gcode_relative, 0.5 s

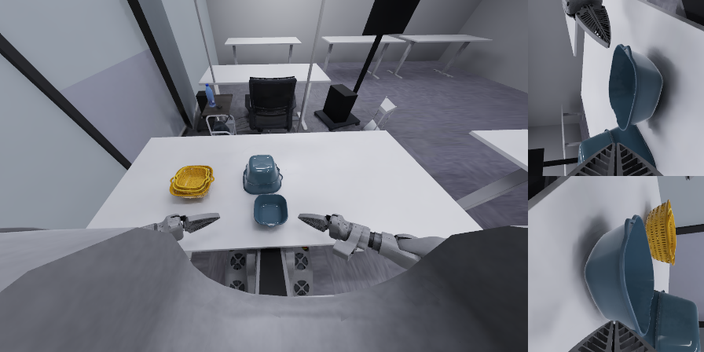R 152 -133 70, 49 80 -34, 27 24 93, 0. L 123 210 142, 48 -82 -30, -16 26 -95, 0. Base. Head 0 51. Camera -113 25 672, 63 0 -77, 0 -100 -1

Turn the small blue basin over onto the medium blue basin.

T1 G91 G1 X10.3 Y-4.1 Z-1.2 A-1.4 B-5.9 C3.3 S0.0
